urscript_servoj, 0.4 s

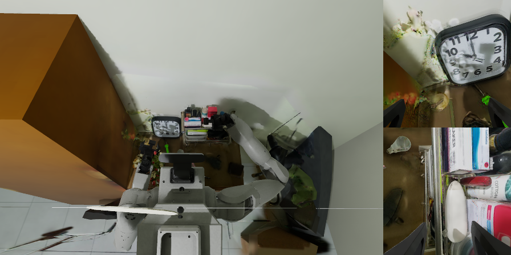R joints -36 -54 32 118 11 -40 78, 541 -186 408, 31 39 -87, 94 -1 34, 48. L joints -27 17 -1 -140 -5 46 2, 442 235 321, 92 -2 -39, -15 -94 -32, 89. Camera -107 -28 1520, 49 -2 -87, -1 -100 1
servoj([-0.6337, -0.9479, 0.5592, 2.0593, 0.1882, -0.6968, 1.3672]) # right
rq_move(119) # right
servoj([-0.4670, 0.3018, -0.0089, -2.4426, -0.0845, 0.8061, 0.0394]) # left
rq_move(2) # left

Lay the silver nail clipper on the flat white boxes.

servoj([-0.4977, -1.0160, 0.5059, 2.1800, 0.1339, -0.7498, 1.3187]) # right
rq_move(134) # right
